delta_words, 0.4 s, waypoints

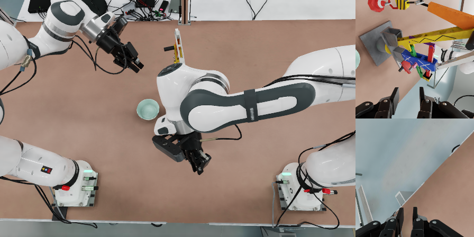R 48 715 110, 22 79 -57, -64 56 53, 19. L -177 707 510, 70 57 -43, 59 -80 -8, 36. Camera 1060, -2 93 38, 100 3 0

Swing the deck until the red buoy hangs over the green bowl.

R left 30 down 115 away 12 tipaway 9 ccw 5 tipright 9 close 12 L left 68 up 5 away 86 tipaway 8 ccw 1 tipleft 14 open 1
